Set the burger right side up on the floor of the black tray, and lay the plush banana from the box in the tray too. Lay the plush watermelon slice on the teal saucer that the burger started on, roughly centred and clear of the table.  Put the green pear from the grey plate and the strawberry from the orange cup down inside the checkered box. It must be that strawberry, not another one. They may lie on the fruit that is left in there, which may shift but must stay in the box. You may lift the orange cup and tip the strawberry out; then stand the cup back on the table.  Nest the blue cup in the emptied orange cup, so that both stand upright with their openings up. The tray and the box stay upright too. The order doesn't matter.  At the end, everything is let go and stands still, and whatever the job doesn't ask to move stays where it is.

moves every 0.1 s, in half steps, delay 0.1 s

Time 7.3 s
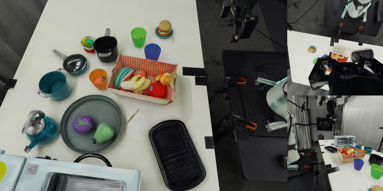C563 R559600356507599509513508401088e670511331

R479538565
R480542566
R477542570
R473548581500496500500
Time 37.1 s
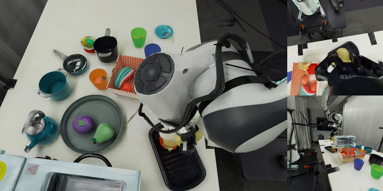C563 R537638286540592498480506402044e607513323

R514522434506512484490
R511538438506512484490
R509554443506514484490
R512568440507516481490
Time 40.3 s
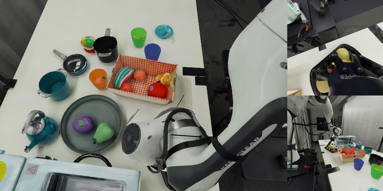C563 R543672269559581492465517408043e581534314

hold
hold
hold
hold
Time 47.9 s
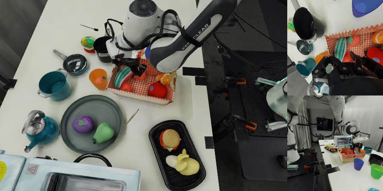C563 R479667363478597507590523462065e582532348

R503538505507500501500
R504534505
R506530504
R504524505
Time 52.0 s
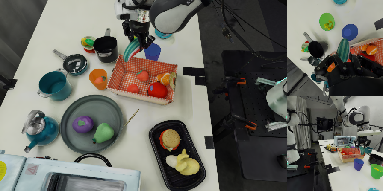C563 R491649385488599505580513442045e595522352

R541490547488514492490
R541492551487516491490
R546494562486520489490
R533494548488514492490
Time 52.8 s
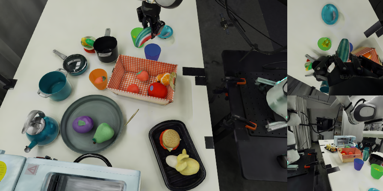C563 R505649404497600497567500426045e597523359

R525506554486516493490
R526506556486518493490
R533506566485520491490
R521504550486516493490
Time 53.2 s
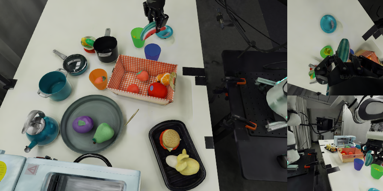C563 R511650414501600492559493420045e597525363

R522506553486518493490
R523508555486520493490
R528510566483522492490
R519508551486518493490
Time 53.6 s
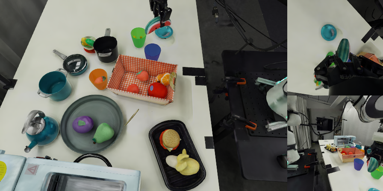C563 R516651423504599487551487415045e597528368

R518516553486520493490
R519522555486522493490
R524530562485526491490
R516524548488520492490
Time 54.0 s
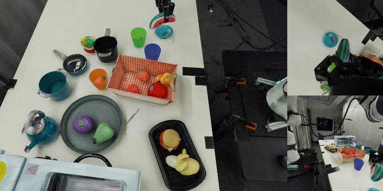C563 R522654433507598482541480411045e596532373

R511538543489518494490
R507552539489516496490
R506560537489516496490
R503550530492512497490
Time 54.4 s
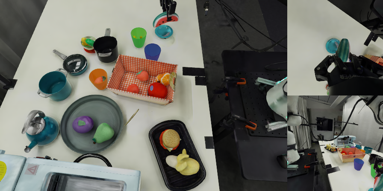C563 R527660440508597477533476409044e594538379

R496548520493508499490
R489542509496506500490
R486538502
R485534500
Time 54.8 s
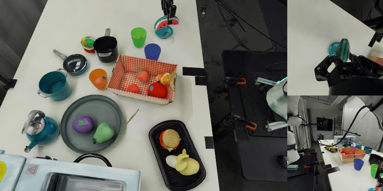C563 R529668444509596475530473408044e593544383

R485530500
R486526502
R484522503
R484520503
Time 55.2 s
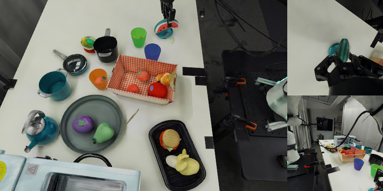C563 R529673444510596474529472409044e592547384

R484520503
R486520504
R486516502
R486510502
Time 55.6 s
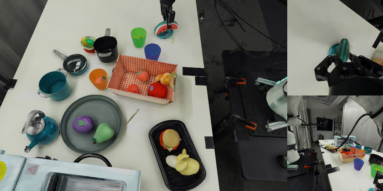C563 R529675444510596474529472408044e591549385

R486504502
R486502502
R488500503
R494502501
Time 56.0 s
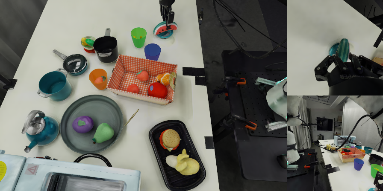C563 R528676444509596473528472408044e591550385

hold
hold
hold
hold
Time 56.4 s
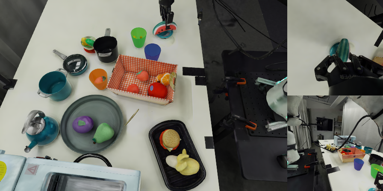C563 R527676444508596474528472408044e590550385

hold
hold
hold
R501498502500498500538
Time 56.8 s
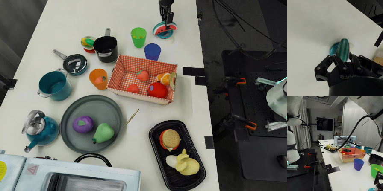C563 R527676444508596474528472408044e590550385

R500498500500498500538
R500498500500498500538
R500496500500500500530
R499460498500500500521
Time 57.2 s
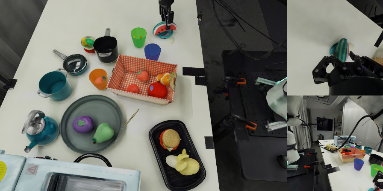C563 R527676444508596474528473408066e590550385

R500424496500500500512
R490388469500502500500
R483364440499504498500
R477382412498506496500
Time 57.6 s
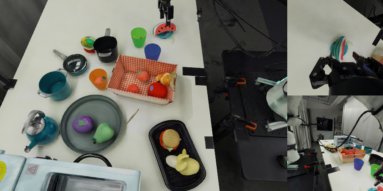C563 R525669445507597475529474408082e591547383

R477412394498508496500
R480442386497508495500
R495468408497508495500
R494480410498510496500
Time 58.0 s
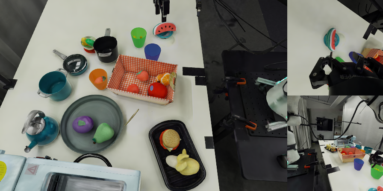C563 R518656433507597475529474408082e592538376

R491486409499510498500
R483488402501510497500
R486486416501510497500
R482486414502510499500
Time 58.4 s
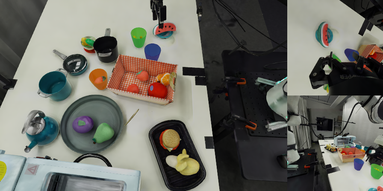C563 R514655422507596474528473408082e591535371

R481486412502510499500
R478488404502510499500
R487488420502508499500
R484488417502508499500
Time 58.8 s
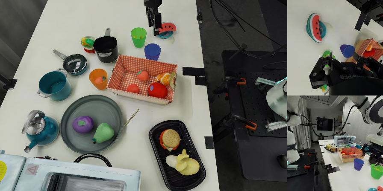C563 R508655411507596475526474407082e590533367

R483486415502510499500
R479486406502510499500
R485486421502510499500
R484488417502510499500
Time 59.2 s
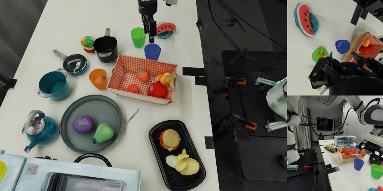C563 R503655400507597475525474407082e589532363

R483488415502510499500
R480488408502510499500
R486488423502508499500
R483488420502508499500
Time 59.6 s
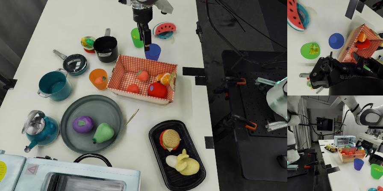C563 R498655389506597475524474406082e588531360

R482488418502510499500
R478488409502510499500
R484488423504508498500
R484488422504508498500
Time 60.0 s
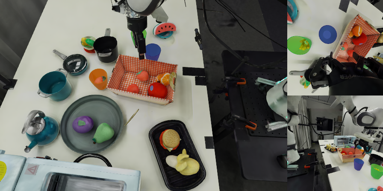C563 R493655378506597475522475406082e586531356

R483488420504508498500
R478488413502510499500
R484488428502508499500
R481490425502508499500
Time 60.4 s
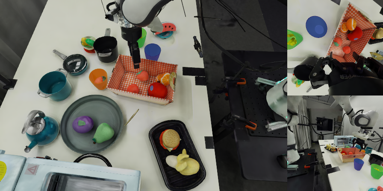C563 R489654366505597476521475405082e585531352

R478490424504510498500
R470490417504510498500
R474492430502508499500
R471494428502508499500
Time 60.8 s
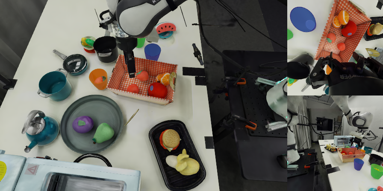C563 R485654355505597476519476405082e584531349

R466496427502508499500
R460498419504508498500
R466502432504508498500
R465502430504508498500
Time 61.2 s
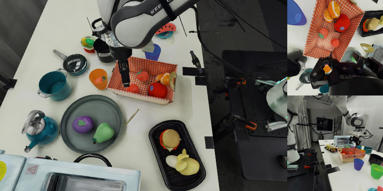C563 R480652344504597476518476405082e582532345

R463504429504508498500
R458502423504508498500
R464504437504506500500
R463504434506506499500
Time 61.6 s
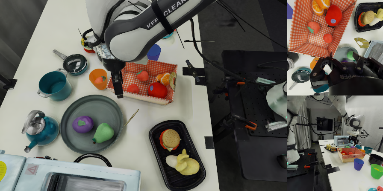C563 R475652333503597476516476404082e580534341

R462504432505508497500
R459504424505508497500
R465504439505506497500
R464510437505506497500
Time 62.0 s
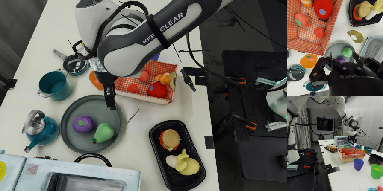C563 R470652321502597476515476404082e577537337

R464514435505506497500
R462516432506508495500
R468516440506506495500
R475526454506506495500
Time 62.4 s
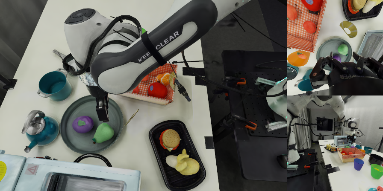C563 R465654311501597477514477404082e573541334

R481534469505506496500
R487536482505506496500
R490534487505504496500
R489528490505504497500
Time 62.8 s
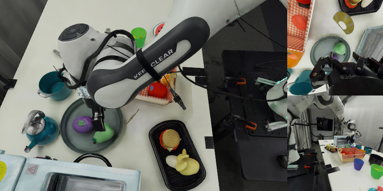C563 R462658305502597477513477404082e570546331

R489522490505504497500
R490520492505506497500
R490518492505506497500
R492518493506506499500
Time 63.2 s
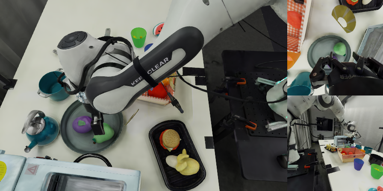C563 R461662303502597477513477404082e569549330

R492516493506504499500
R494512496506504499500
R494508501506504499500
R495504503506504499500
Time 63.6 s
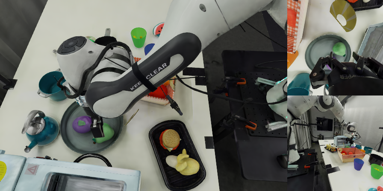C563 R461664302503597477513477404082e568550330

R495502504504504500500
R497502503504506500500
R497502503504506498500
hold
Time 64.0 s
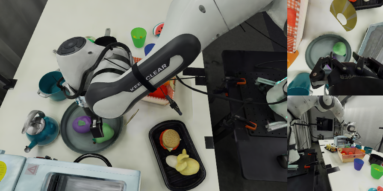C563 R460664302502598478512478403082e568551329

hold
hold
hold
hold
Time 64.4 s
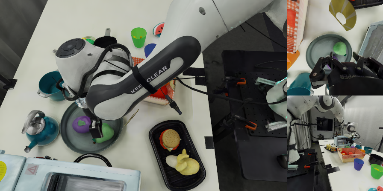C563 R460664302502598479510479403082e567551329

hold
hold
hold
hold
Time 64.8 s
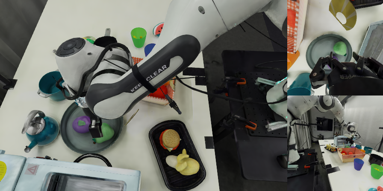C563 R460664302502598479510479403082e567551330

hold
hold
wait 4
R503506497503484501500
R504512494501470502500
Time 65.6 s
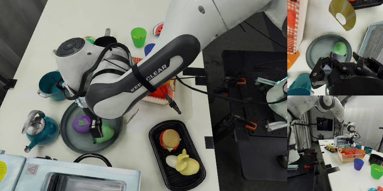C563 R460664302503598479510479403082e567552330

R504518489500458500500
R503522488498454501500
R498538492498466501500
R496548495498478501500
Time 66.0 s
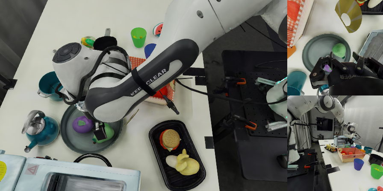C563 R462666301507598481527480406082e566554330

R495552498498488501500
R495540498498492501500
R492532497499494503500
R490526498498496505500
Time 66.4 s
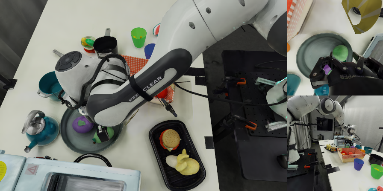C563 R462673301509598481532479408082e564558330

R489524496498496505500
R489524496498496505500
R489524496498498505500
R488524497498498505500
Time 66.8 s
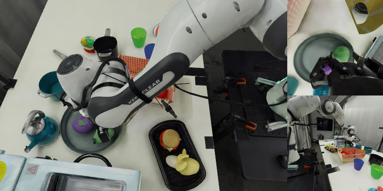C563 R463676301510598481532479408082e564560330

R488524497498498505500
R488520497498496505500
R488514497498496505500
R488508497499496507500
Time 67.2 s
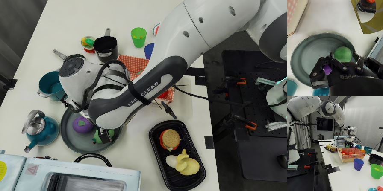C563 R463679301510598481532479408082e563562330

R489506496499498507500
R489504496499498507500
R491504495498498505500
R496504495
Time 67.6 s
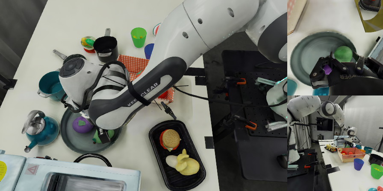C563 R462679301509598481533479408082e563563330

R498504496
hold
hold
hold
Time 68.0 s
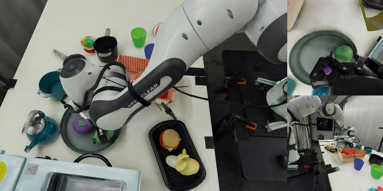C563 R461680300507598480534479408082e563563330

hold
hold
hold
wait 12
R501496502502500499460
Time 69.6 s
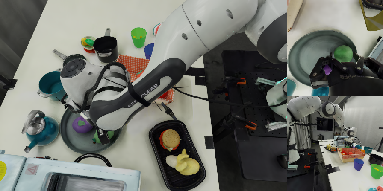C563 R461680300507598480534478408082e563563330

R501496502502500499460
R501496502502500499460
R503496501502500499460
R503498503502500499460
